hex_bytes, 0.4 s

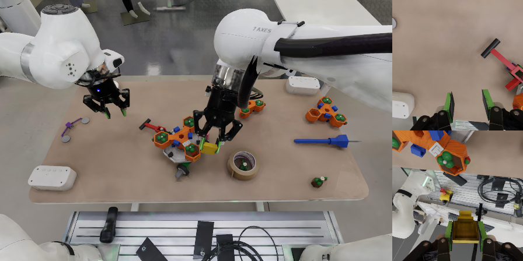R 27 506 287, -27 76 -58, 96 27 -9, 40. L -284 548 444, 0 100 0, 98 0 20, 48. Camera 721, -2 83 56, 100 2 0

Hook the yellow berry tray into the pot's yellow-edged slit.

8A28C7AA83F29BE413FE47FD8097FE8007FF7F971C
